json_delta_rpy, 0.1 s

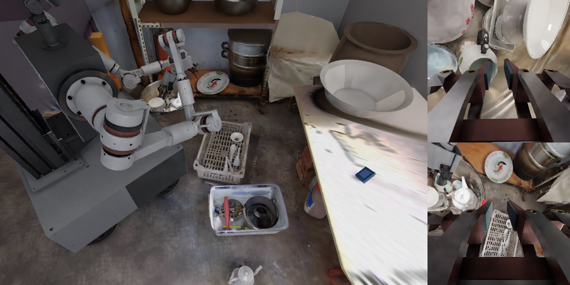R 512 16 463, 52 18 -83, 73 -60 33, 27. L 432 272 202, -56 13 -82, -81 13 57, 21. Camera -87 -827 1166, 42 48 -77, 75 -66 0

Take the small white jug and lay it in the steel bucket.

{"right": {"position": {"x": 2.6, "y": 0.5, "z": -2.8}, "rotation": {"roll": 0.9, "pitch": 0.1, "yaw": -1.0}, "grip": 0.35}, "left": {"grip": 0.29}}
